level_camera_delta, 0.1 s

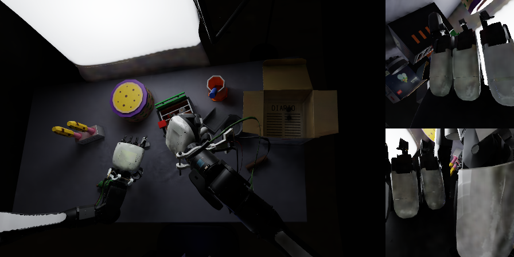R -108 638 131, -7 100 2, 80 7 -59, 17, tips 40 92 66, 43 49 71, 22 73 5, 37 71 -9, 48 71 -25. L -358 808 99, 42 89 15, 21 -26 94, 88, tips 39 -131 73, 40 -15 78, 22 -72 11, 34 -72 -3, 47 -70 -18. Camera 867, -19 96 22, 98 20 0

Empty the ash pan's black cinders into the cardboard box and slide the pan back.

R482523475508491496483t500500500i500500500 L500500500500500500505t500501500i500499500
